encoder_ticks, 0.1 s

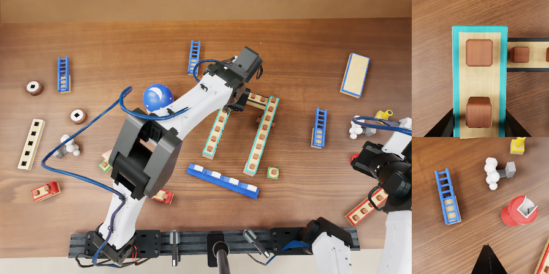R joints -31 49 47 -53 -2 -2, 202 -364 193, 50 -27 -82, -47 -89 1, 0. L joints -39 130 104 -46 -7 -16, 411 -53 65, 32 -11 -94, -37 -93 -2, 31. Camera 61 29 780, 30 -1 -95, -2 -100 0
1699,2603,2580,1445,2026,2020,0,1610,3529,3231,1525,1968,1871,31

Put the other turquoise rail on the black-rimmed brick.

1699,2604,2580,1445,2026,2020,0,1608,3540,3228,1532,1969,1863,0
